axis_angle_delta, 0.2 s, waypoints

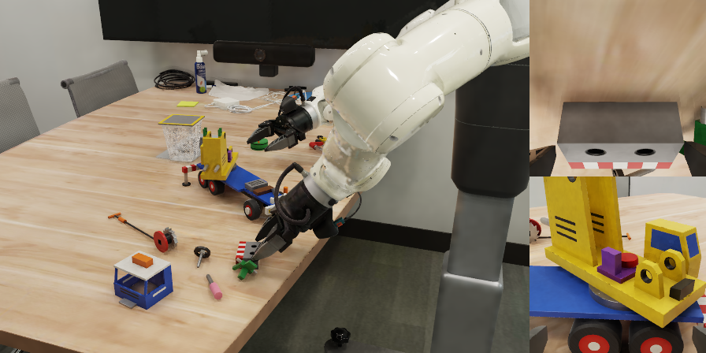R 517 -149 88, 49 83 -25, 86 -51 1, 69. L 373 241 35, 66 20 -73, -29 96 1, 67. Camera 47 1043 529, 33 -86 -38, -93 -36 -1

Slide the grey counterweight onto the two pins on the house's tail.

right position: 0.0 0.0 0.0; rotation: -0.65 -0.48 0.58 0.1; gripper: 7.0
left position: 0.7 0.3 -1.2; rotation: 0.33 -0.92 -0.20 1.4; gripper: 6.7
